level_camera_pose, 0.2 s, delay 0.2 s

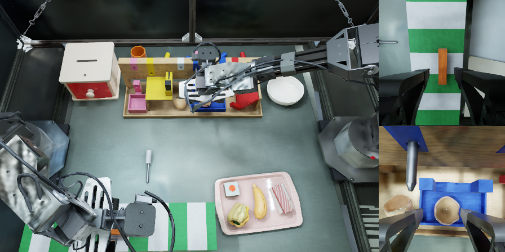R 46 727 451, -5 94 35, 100 4 4, 56. L -148 584 61, 17 99 0, 2 0 -100, 34. Camera 770, 0 90 44, 100 -1 0
R512682363495594535600504504056 L463646265517599500502500400034

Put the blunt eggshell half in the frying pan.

R513685363498594534600501503055
